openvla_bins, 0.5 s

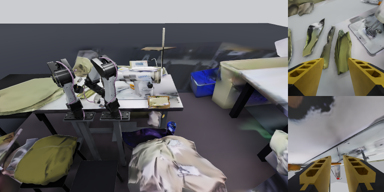R -305 5 1106, 33 41 85, -77 -41 50, 27. L -540 -54 1108, 31 19 93, 89 27 -35, 55. Camera 712, 0 -79 -61

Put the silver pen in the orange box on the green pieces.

136 133 142 128 128 128 69 107 111 137 129 114 116 151
